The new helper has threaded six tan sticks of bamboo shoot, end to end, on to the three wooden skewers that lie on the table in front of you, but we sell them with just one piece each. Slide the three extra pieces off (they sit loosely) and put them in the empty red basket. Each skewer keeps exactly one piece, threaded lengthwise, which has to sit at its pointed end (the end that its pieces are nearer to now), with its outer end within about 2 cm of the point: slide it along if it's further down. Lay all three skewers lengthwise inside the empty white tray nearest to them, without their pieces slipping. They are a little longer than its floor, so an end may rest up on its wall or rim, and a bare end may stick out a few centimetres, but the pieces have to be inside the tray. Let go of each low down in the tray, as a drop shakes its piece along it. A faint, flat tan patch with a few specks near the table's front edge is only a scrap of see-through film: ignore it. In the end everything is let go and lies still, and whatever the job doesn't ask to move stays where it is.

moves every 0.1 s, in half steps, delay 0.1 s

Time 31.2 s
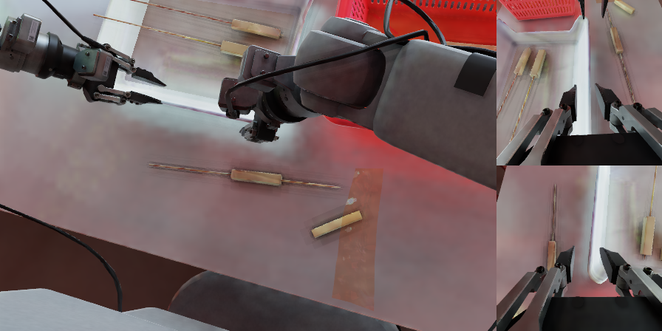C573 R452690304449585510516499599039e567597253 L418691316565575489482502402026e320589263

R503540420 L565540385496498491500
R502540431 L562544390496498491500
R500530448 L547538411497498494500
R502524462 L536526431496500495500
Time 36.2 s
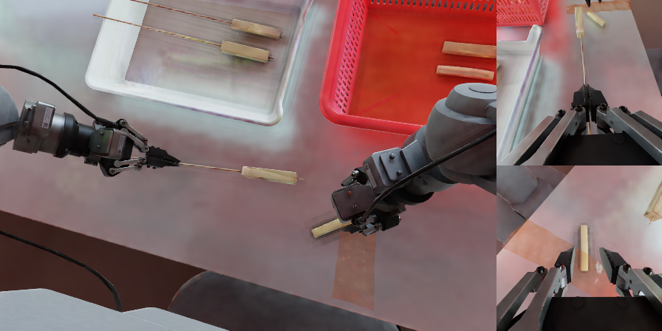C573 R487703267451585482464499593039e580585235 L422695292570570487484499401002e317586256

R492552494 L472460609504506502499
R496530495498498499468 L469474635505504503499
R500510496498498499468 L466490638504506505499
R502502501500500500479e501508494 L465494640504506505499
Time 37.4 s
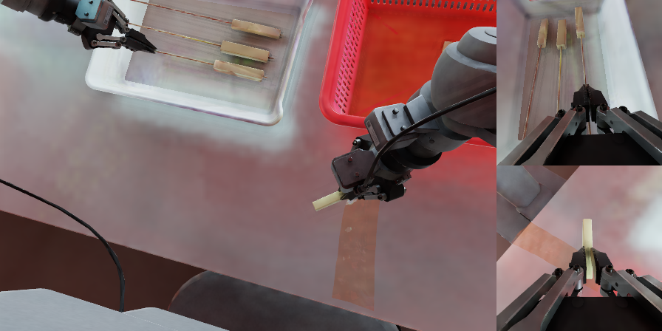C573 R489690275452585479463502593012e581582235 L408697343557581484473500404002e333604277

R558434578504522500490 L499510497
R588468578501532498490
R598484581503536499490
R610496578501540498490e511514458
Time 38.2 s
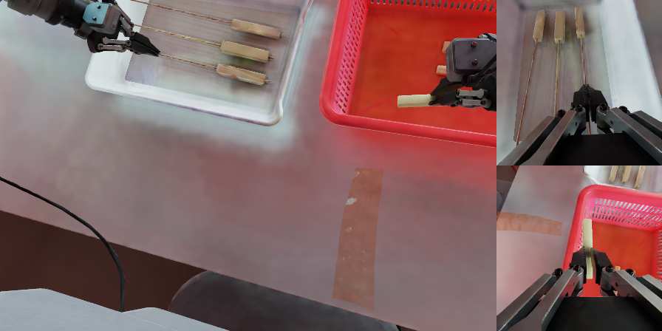C573 R524675307448585503506500600012e585580224 L408701343554583485473500404002e334605278

R572556547500524500490
R542584527500512500490 Le501490507
R523598512e486554527 Le501488507
R513608500e482562526
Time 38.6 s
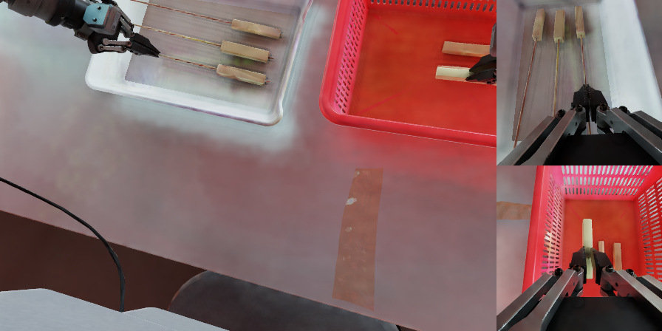C573 R536687316449585512520499598012e583584227 L408702343554583485473500404002e334604278

R510606503
R508586502
R509568500
R507536499
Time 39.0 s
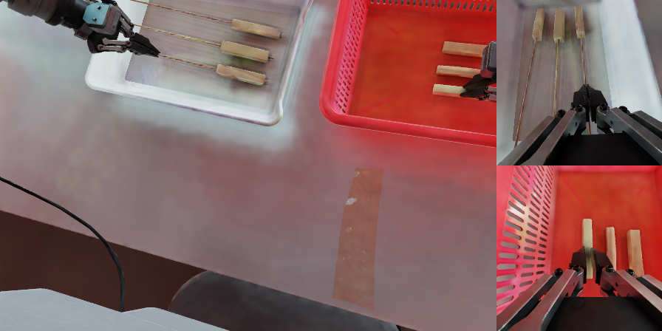C573 R537706317448585511520499598012e580594232 L408701343554583485473500404002e334604278

R505514496
hold
hold
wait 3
R500500500498500499519 L500500500500500500519
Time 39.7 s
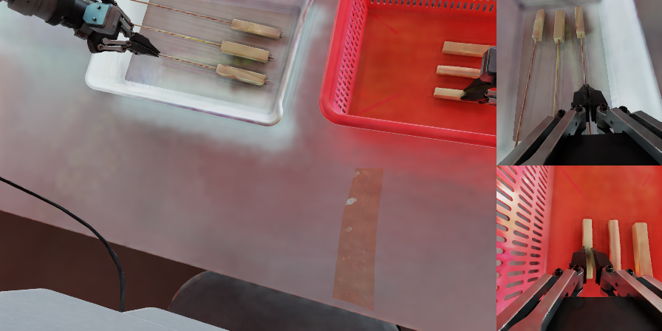C573 R537709317449585511520499598012e579596234 L408701343554583485473500404002e334604278

R500500500498500499519 L500500500500500500519
R499500502500500500515 L500500500500500500515
R500500500500500500505
R503474499500500500507 L496478503497500492507
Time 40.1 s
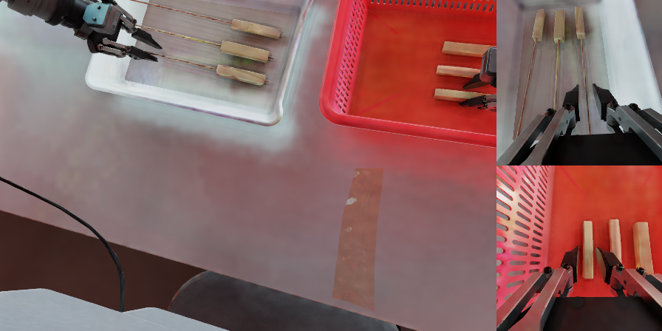C573 R538709316449585511520500598029e579595233 L408701343554583485473500404020e334603278

R505448498500500500507 L494454503497500485506
R511416501502500501514 L481432510494498481513
R509398500502500501511 L480416508492498476511
R508390502502500501516 L483430511495498479512
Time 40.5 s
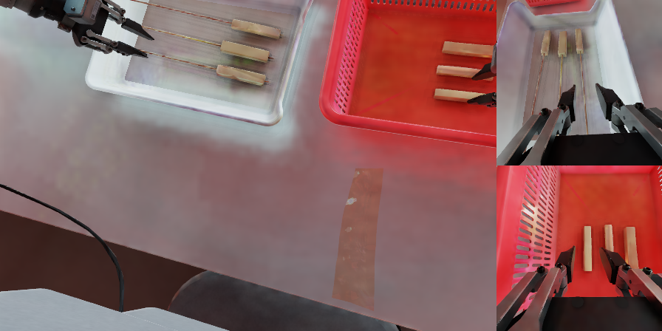C573 R539700316449585510520500598038e581591230 L407693342562576482472499404028e333602277

R504392502502500501512e515476463 L484450510497498485507
R502414501502500501512e510486469 L494474503499500493500
R501436503502500501507 L494494503
R500468500 Le499488506
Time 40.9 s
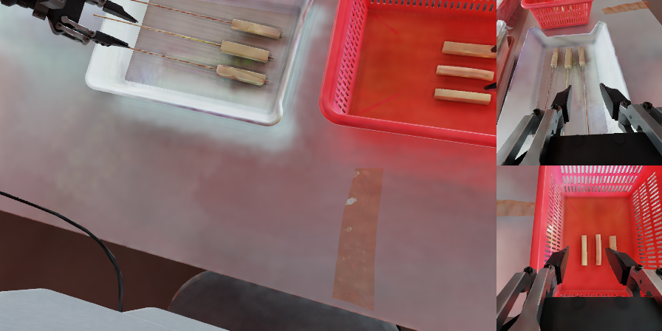C573 R541679316449585511521500598057e584585223 L405682344571568481473500404040e331600276

R499488502 Le499488506
hold
R500500496
hold
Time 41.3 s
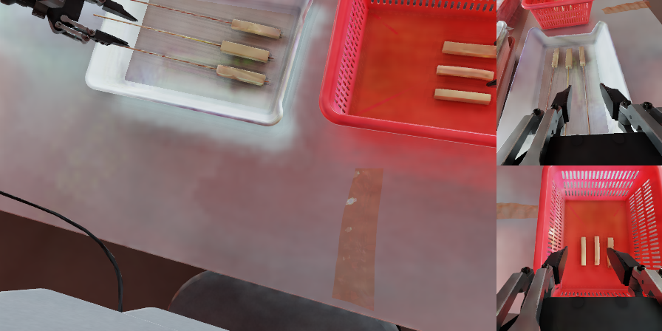C573 R541676316449585511520499598059e584584222 L405681344571568481473501404040e331599277

hold
hold
hold
hold
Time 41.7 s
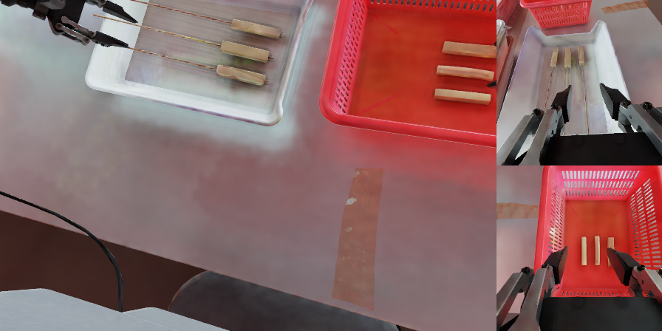C573 R541676316449585511521499598059e585584222 L405682344570568481473500404040e331599277

hold
hold
hold
hold
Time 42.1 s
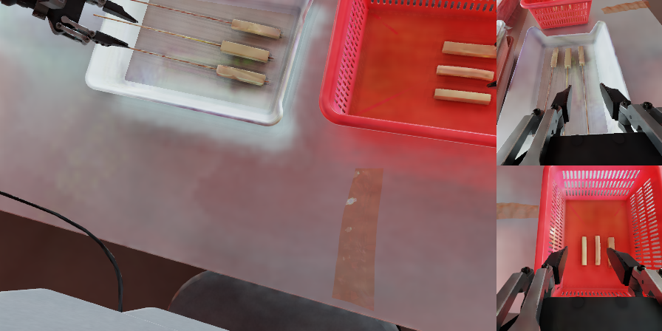C573 R541676316449585511521500598059e585584222 L405682344571568481473500404040e331599277

hold
hold
hold
hold
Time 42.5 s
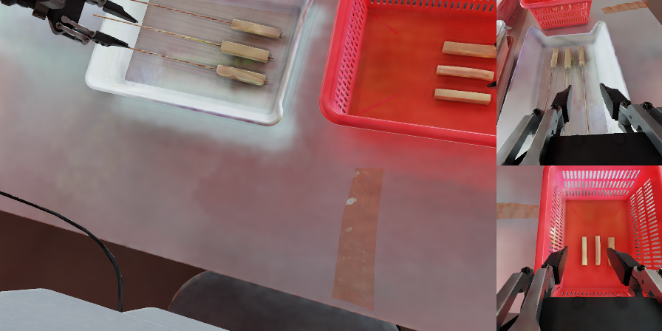C573 R541676316449585511521500598059e585584222 L405682344571568481473500404040e331599277

hold
hold
hold
hold
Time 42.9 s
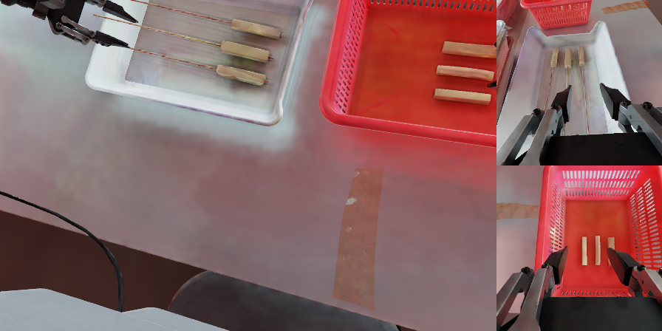C573 R541676316449585511521500598059e585584222 L405682344571568481473500404040e331599277

done
